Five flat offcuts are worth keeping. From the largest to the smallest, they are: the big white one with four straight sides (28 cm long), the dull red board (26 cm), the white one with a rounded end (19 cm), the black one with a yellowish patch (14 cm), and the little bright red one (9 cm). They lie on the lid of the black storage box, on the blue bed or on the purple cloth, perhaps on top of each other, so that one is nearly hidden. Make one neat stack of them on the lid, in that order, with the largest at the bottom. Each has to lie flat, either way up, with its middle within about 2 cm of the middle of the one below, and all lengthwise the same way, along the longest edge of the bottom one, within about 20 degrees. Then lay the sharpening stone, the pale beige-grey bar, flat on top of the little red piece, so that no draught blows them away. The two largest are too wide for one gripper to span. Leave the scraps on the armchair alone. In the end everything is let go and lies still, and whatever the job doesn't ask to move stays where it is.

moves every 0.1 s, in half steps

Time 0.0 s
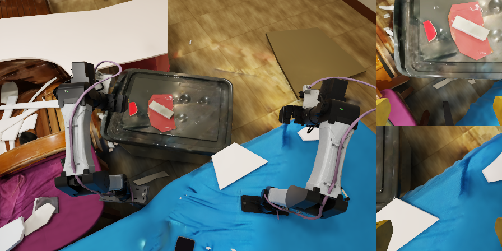C563 R601672347505589545599499490094 L425672363507588546599498488094

R496522494500484500491
R489542491498468500491
R479572481498444500495
R472582480502424500500
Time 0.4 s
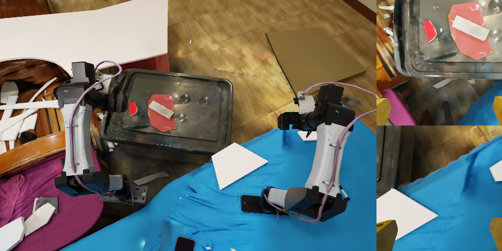C563 R600682344499592540600500504086 L425672363507588546599498488094

R466590478506410500500
R463590483508400499500
R461592485510396499500
R461592483512394501500
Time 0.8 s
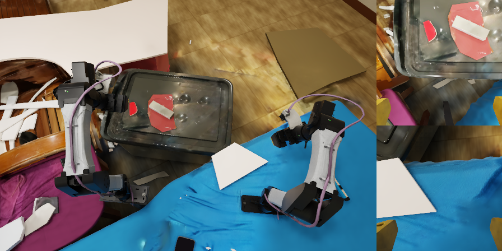C563 R596699339481593533589502545086 L425672363507588546599498488094

R461596481512394501500
R463600481510394501500
R462602477508394501500
R462602475508394501500
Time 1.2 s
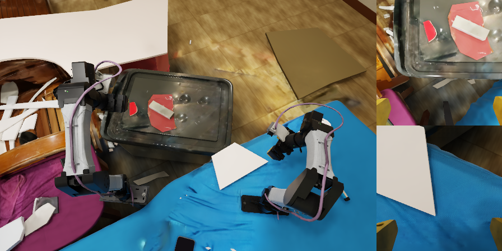C563 R593717335468593520557502582086 L425672363507588546599498488094

R462596471508400503500
R460590467506404504500
R462568471506420504500
R466550472506436502500
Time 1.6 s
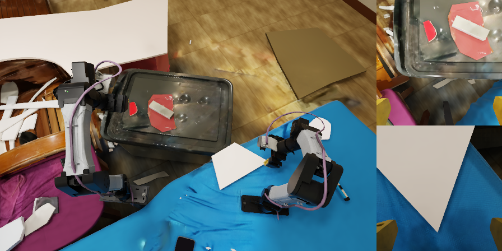C563 R588731331462592507518500598086 L425672363507588546599498488094

R478526479504460502500
R487512483500476502500
R491504485496486502500
R489502481492492505500
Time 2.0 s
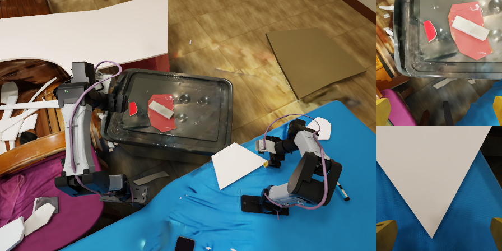C563 R587733331462592507506495600086 L425672363507588546599498488094

R488502479490494505500
R488500479490496505500
R488500479490496505500
R489500483492498505500
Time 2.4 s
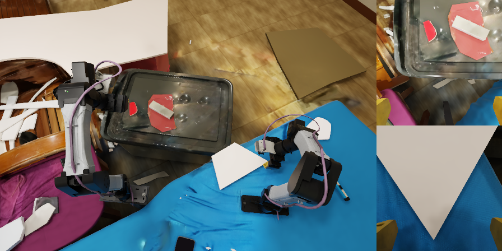C563 R587733330462592504504497600086 L425672363507588546599498488094

R491500487492498503500
R495500490
R498500494
hold
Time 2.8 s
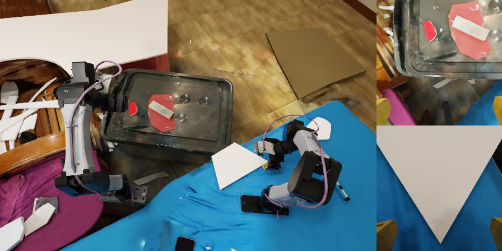C563 R585733328460592501503500600086 L425672363507588546599498488094

hold
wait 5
R502518498
R502538494500502502500
R502552494
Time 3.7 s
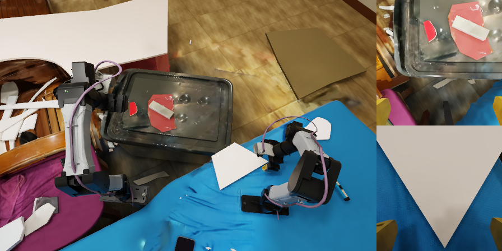C563 R585736327460592499503502600086 L425672363507588546599498488094

R504556500
R507546512508500499500
R509540517510500497500
R507530518510500497500
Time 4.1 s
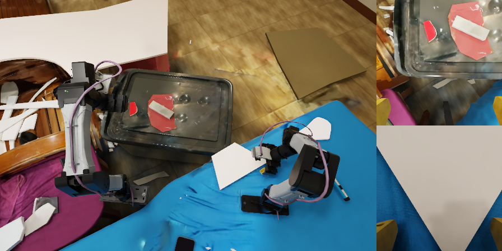C563 R585743326459591498503504600086 L425672363507588546599498488094

R507524516508500499500
R505514512506500500500
R505508510
R503504508
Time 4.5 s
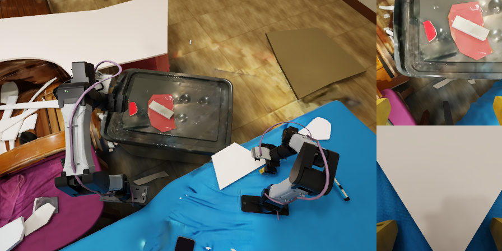C563 R585745327460591499503502600086 L425672363507588546599498488094

R502504506
R502504506
R502504506
R502502504
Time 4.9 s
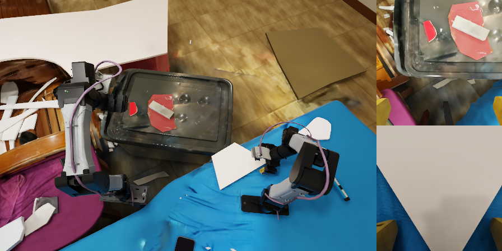C563 R586746327460592500503501600086 L425672363507588546599498488094

hold
hold
hold
hold
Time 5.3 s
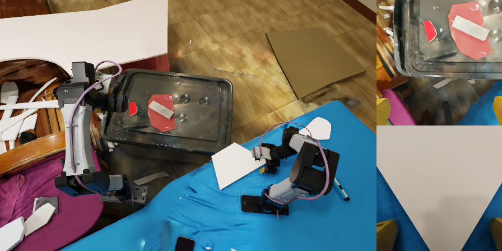C563 R586746327460592500503501600086 L425672363507588546599498488094

R498500500500502500460
R498500500500502500460
R498500500500502500460
R498498502500502500460
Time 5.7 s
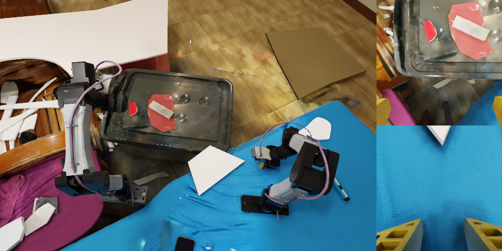C563 R586746327460592500503501600028 L425672363507588546599498488094

R498498502502500500462
R498498502500500500482
hold
hold
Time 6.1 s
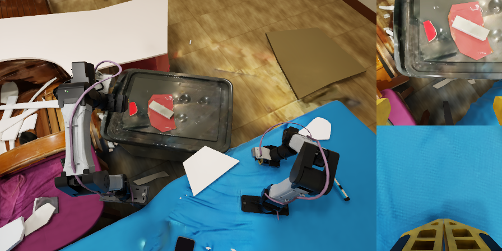C563 R586746327460592501503501600000 L425672363507588546599498488094

hold
hold
hold
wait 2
R500478502502500500540 L522516494500518502480
